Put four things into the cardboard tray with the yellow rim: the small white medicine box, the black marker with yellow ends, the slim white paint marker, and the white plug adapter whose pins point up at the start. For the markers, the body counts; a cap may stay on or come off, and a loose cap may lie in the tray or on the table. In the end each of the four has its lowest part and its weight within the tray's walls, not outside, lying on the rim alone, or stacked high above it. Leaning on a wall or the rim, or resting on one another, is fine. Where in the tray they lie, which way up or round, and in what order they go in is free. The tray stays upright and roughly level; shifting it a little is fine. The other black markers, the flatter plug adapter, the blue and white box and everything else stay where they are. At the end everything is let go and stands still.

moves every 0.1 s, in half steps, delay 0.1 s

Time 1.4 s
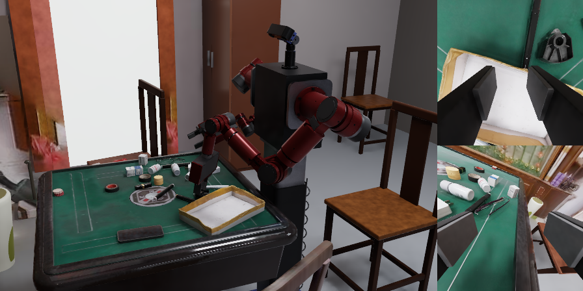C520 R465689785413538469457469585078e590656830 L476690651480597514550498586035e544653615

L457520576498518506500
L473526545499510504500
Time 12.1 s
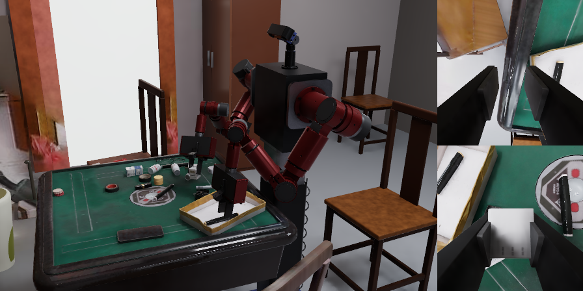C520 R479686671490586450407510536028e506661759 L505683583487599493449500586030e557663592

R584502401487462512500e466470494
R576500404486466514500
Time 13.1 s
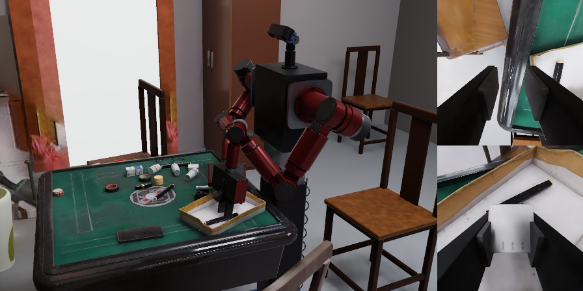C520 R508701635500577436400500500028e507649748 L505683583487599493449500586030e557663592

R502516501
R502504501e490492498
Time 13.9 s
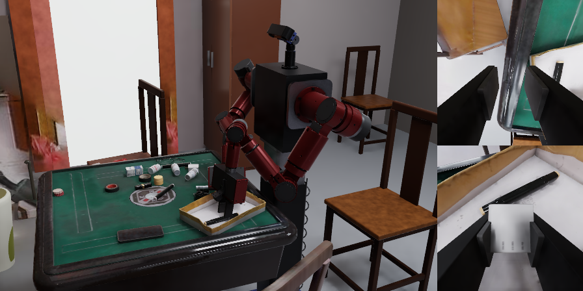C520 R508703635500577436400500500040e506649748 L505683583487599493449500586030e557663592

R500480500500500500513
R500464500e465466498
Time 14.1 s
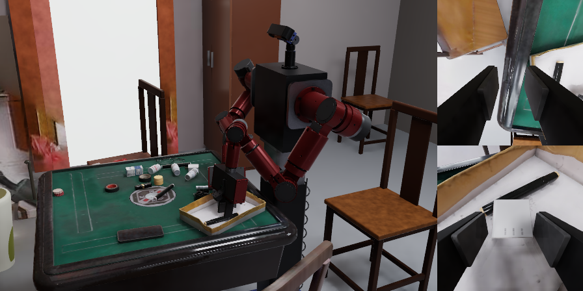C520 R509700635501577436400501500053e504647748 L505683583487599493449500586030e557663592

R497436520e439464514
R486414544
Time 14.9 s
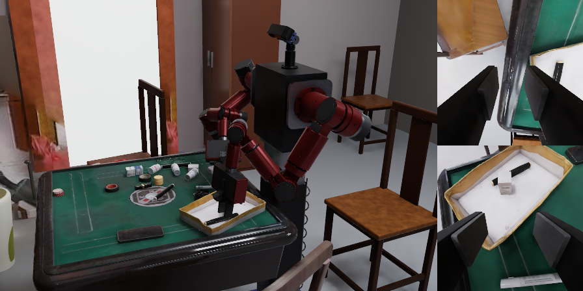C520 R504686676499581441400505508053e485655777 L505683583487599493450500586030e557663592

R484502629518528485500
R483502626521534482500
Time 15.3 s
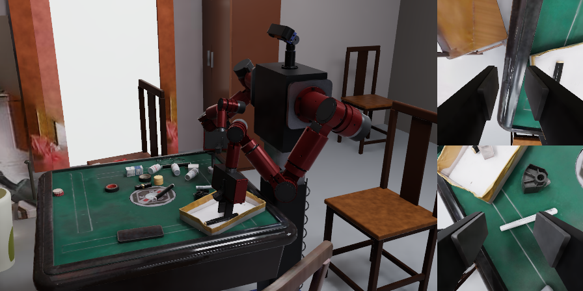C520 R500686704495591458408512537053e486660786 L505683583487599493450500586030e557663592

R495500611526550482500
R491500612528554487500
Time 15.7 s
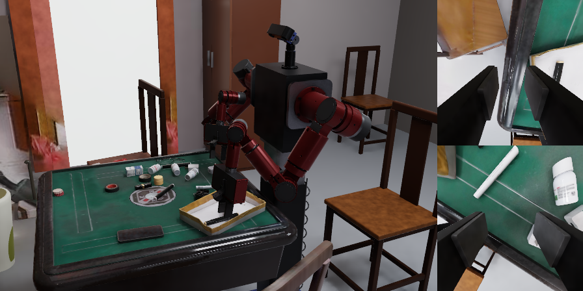C520 R497687728490598481432507573053e491665787 L505683583487599493450500586030e557663592

R489524588520542497500e545538512
R496540563514532497500
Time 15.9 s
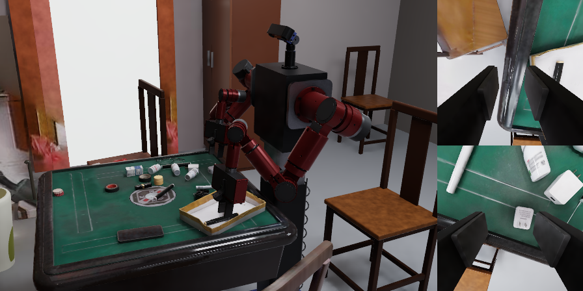C520 R496688735489599487441504581053e493667789 L505683583487599493450500586030e557663592

R493540536509520499500
R497534509504508500500
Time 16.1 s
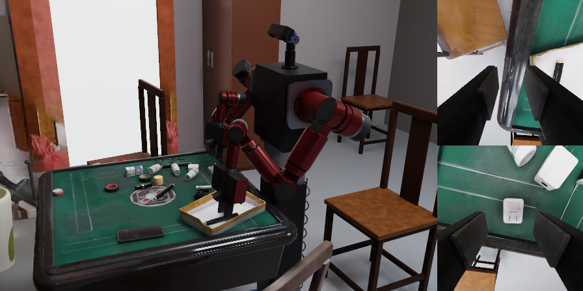C520 R495694739489599492449501586053e496669792 L505683583487599493450500586030e557663592

R499520504
R499506502e511508500
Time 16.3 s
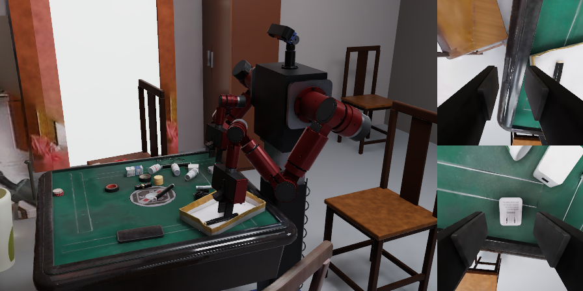C520 R495695739489599493449500586053e497670793 L505683583487599493450500586030e557663592

Re510506497
hold
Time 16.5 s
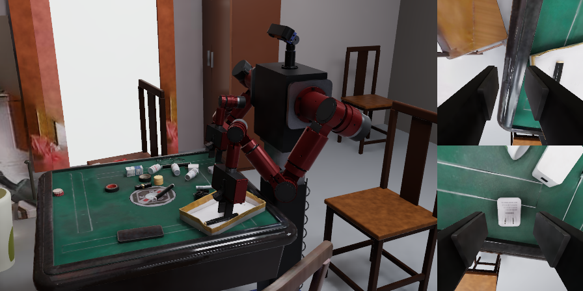C520 R495695739489599493449500586053e497670793 L505683583487599493450500586030e557663592

hold
hold
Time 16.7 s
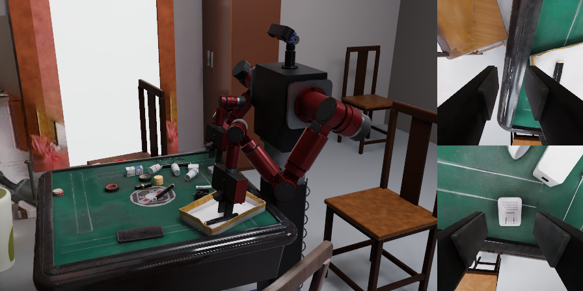C520 R495695739489599493449500586053e497671793 L505683583487599493450500586030e557663592

R500510500
R498522499
R496540499
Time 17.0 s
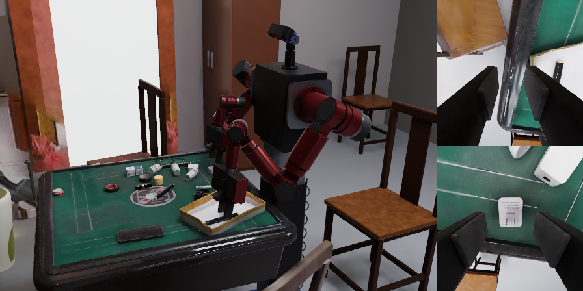C520 R495697739489599493449501586053e498671795 L505683583487599493450500586030e557663592

R494554498e526518527
R494550500e530520522
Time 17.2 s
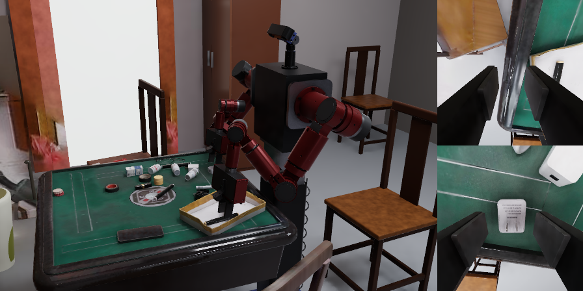C520 R494704738489599493449500586053e501673798 L505683583487599493450500586030e557663592

R500542500
R500528500
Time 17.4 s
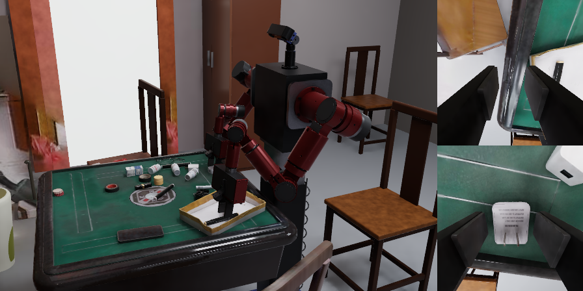C520 R494707738489599493449501586053e502674799 L505683583487599493450500586030e557663592

R499518502
R498508499
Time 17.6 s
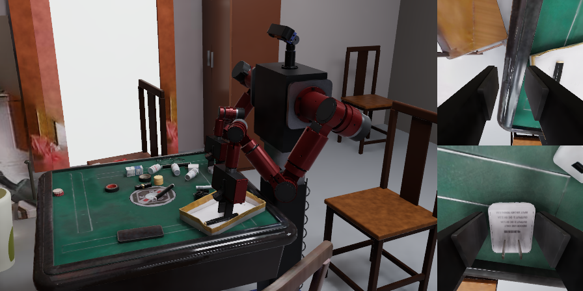C520 R494709738489599493449500586053e502674800 L505683583487599493450500586030e557663592

Re511506498
Re511506498
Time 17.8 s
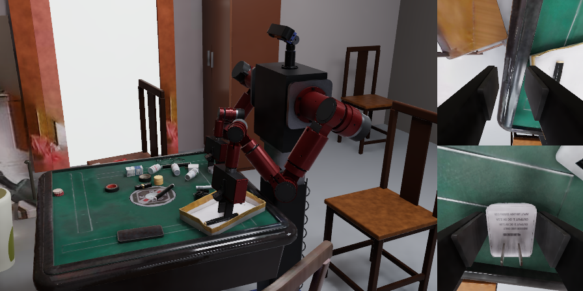C520 R493709738489599493449500586053e503675800 L505683583487599493450500586030e557663592

hold
hold
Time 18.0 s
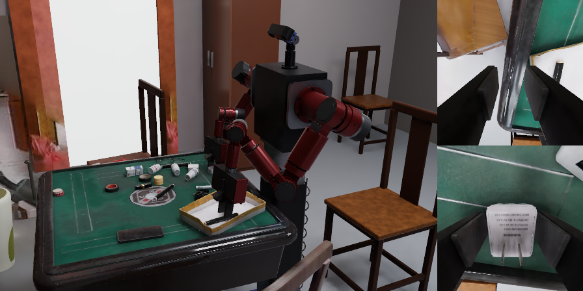C520 R494709738489599493449500586053e504675800 L505683583487599493450500586030e557663592

hold
R499500502500498500460
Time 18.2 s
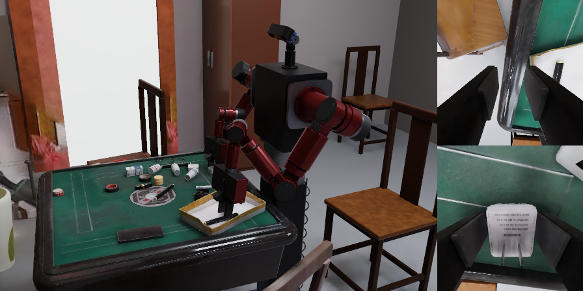C520 R494709738489599493449500586046e504675800 L505683583487599493450500586030e557663592

R499500502500498500460
R500500500500500500463
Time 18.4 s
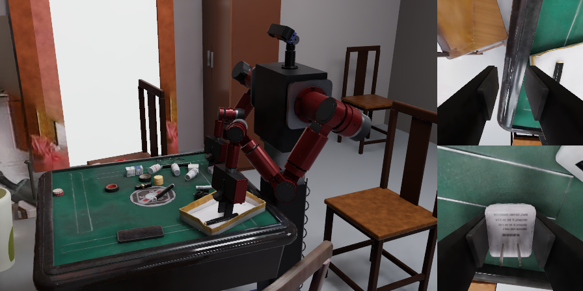C520 R494709738489599493448500586039e504675800 L505683583487599493450500586030e557663592

R500500500500500500463
R500480500500500500463e513506483
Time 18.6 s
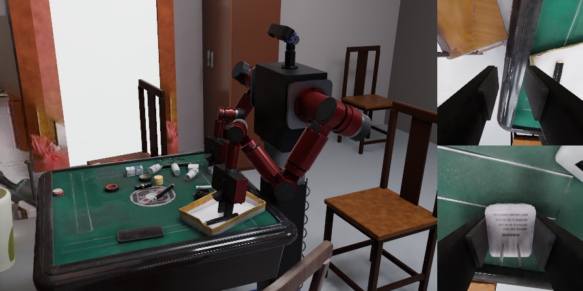C520 R493709738489599494448500586039e504675799 L505683583487599493450500586030e557663592

R500462500e513506471
R506428485496496499490
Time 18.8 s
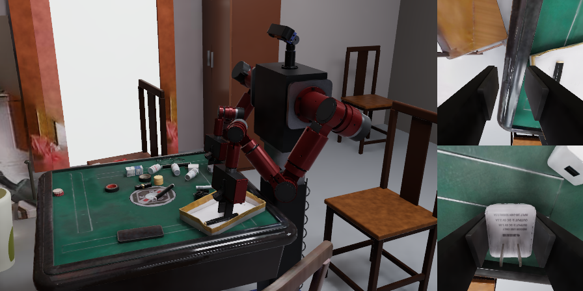C520 R493706738489599494449500586039e505675796 L505683583487599493450500586030e557663592

R505400476496494500490
R511408431491482501490
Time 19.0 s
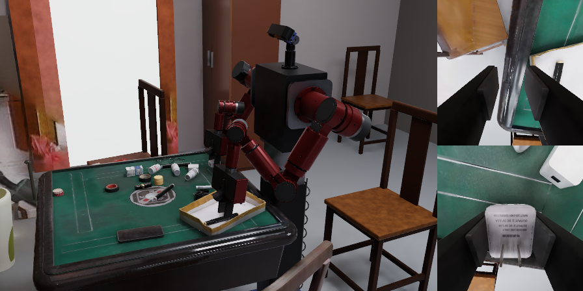C520 R494693734490599492445501583039e503672786 L505683583487599493450500586030e557663592

R520428394489468500490e490462396
R524460379487460501490e496466418
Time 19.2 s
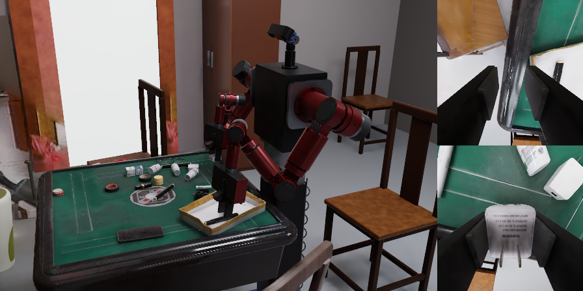C520 R496688726490599488437503578039e502669779 L505683583487599493450500586030e557663592

R527486369484456503490
R525496375485454505490
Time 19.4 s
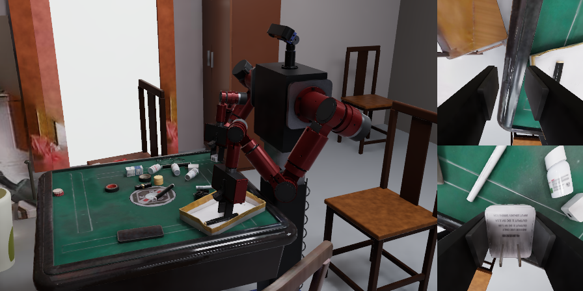C520 R500686708493597479422508562039e501665771 L505683583487599493450500586030e557663592

R524498377485452507490
R524498377484452509490
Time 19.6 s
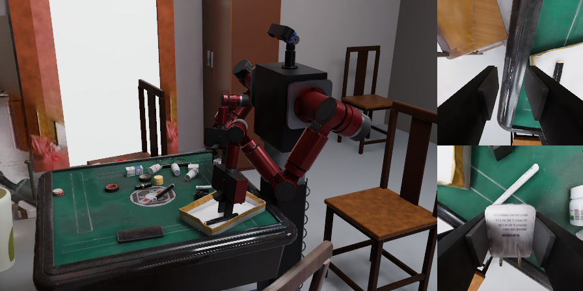C520 R502686698495596473414509550039e500663768 L505683583487599493450500586030e557663592

R524498377484452509490
R524498377485456512490e505466451
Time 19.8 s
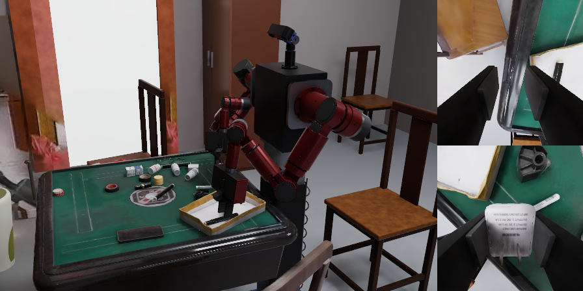C520 R505686682498594465405508529039e499658762 L505683583487599493450500586030e557663592

R524498377484458513490e506460449
R526506377485464512490
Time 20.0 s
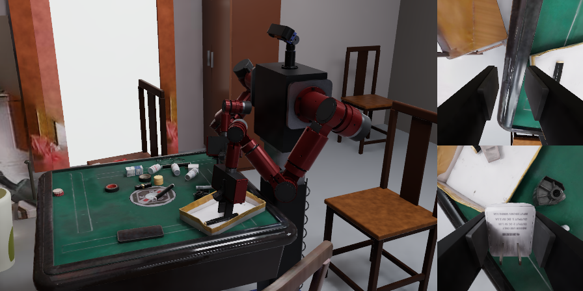C520 R508687668499591459401505513038e500654756 L505683583487599493450500586030e557663592

R522514378487468512490
R520542407493478508490
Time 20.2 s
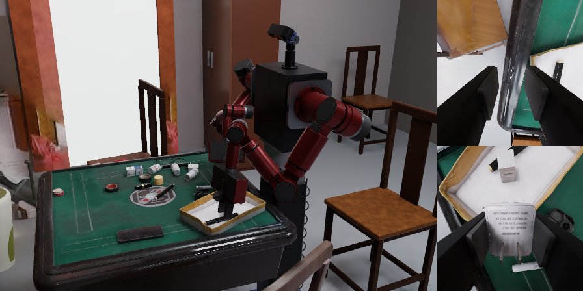C520 R510688658500589455400502504038e502651753 L505683583487599493450500586030e557663592

R515568435496490505490e514478473
R510572467e503490491
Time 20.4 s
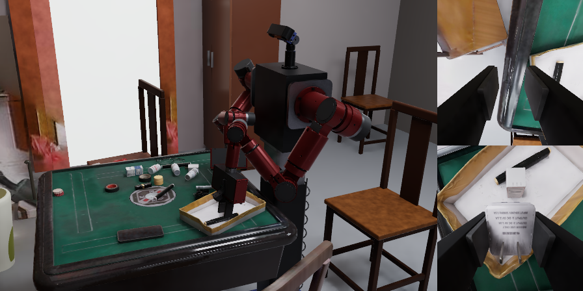C520 R512695651502588453400501499038e504649749 L505683583487599493450500586030e557663592

R496564492
R498548499
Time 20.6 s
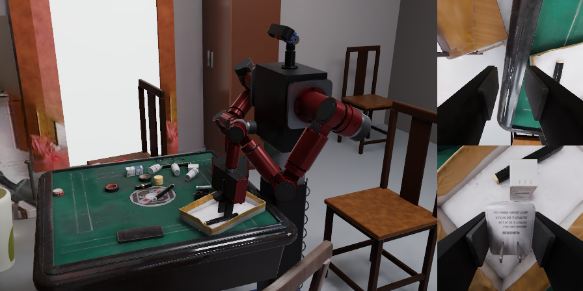C520 R512703649501588453400500499038e505649749 L505683583487599493450500586030e557663592

R500532500
R500514500e485488501
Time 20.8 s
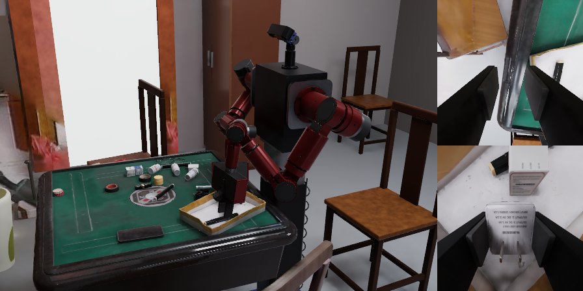C520 R511705649501588453400500499038e505649749 L505683583487599493450500586030e557663592

R500504500e481486499
R493500502
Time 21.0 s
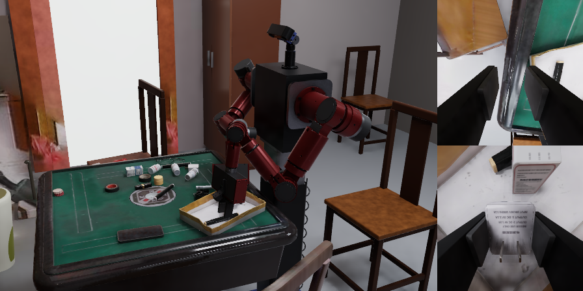C520 R512706649501589454400500499038e504649749 L505683583487599493450500586030e557663592

hold
hold
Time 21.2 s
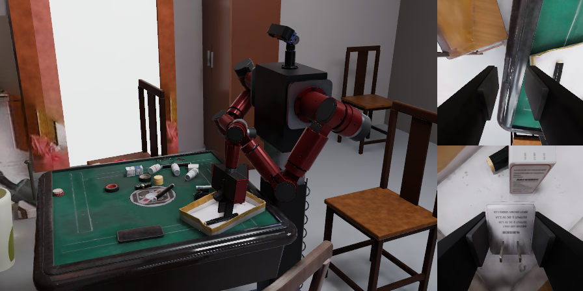C520 R512706649501589453400500499038e503648749 L505683583487599493450500586030e557663592

R500500500500500500515
R500498500500500500515
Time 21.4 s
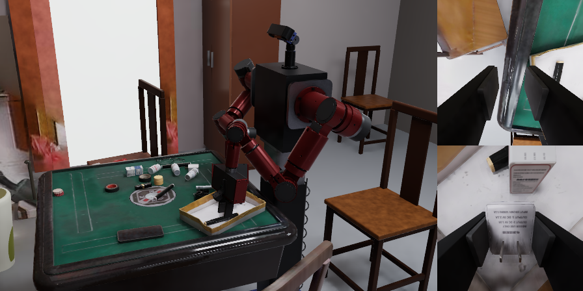C520 R512706649501589453400500499040e503648749 L505683583487599493450500586030e557663592

R500484500500500500512
R500468500e475472497
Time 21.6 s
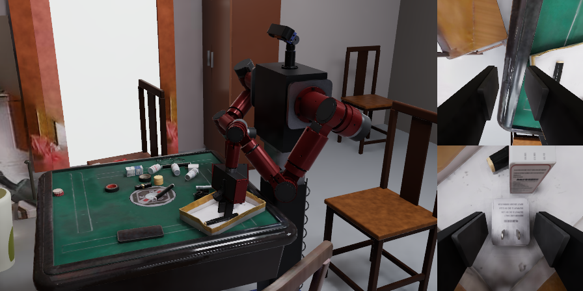C520 R512705650501589454400500499053e502647749 L505683583487599493450500586030e557663592

R494438511500502500500e461464501
R483412522502504501500
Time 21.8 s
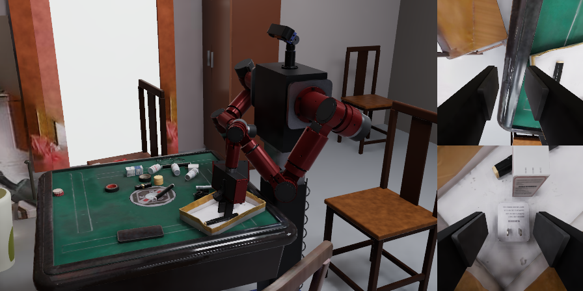C520 R512699651500589454400500500053e499644749 L505683583487599493450500586030e557663592

R476426542507532494500
R469450561514556490500
